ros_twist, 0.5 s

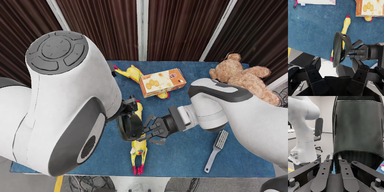R 342 10 195, -42 91 -6, 91 42 1, 8. L 360 78 391, 3 -6 -100, 38 -92 6, 66. Camera 232 -6 890, 37 1 -93, 5 -100 0

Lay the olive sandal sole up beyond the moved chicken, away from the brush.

right_twist: {linear: {x: 0.000, y: 0.000, z: 0.000}, angular: {x: 0.00, y: 0.00, z: 0.00}}
right_gripper: {position: 0.000}
left_twist: {linear: {x: 0.001, y: -0.009, z: -0.113}, angular: {x: 0.03, y: -0.03, z: 0.02}}
left_gripper: {position: 0.062}
